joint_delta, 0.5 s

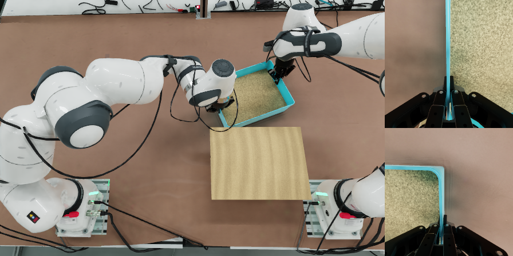R joints 11 30 7 -109 -2 123 -2, 518 -344 67, -27 -3 -96, 35 -93 -6, 5. L joints -41 42 -18 -95 16 137 -87, 374 -65 66, 1 -6 -100, 35 -94 6, 5. Camera -36 34 1033, 32 2 -95, 0 -100 -2

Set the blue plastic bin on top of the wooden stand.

R496476501539505437494495 L513476490535486441520495
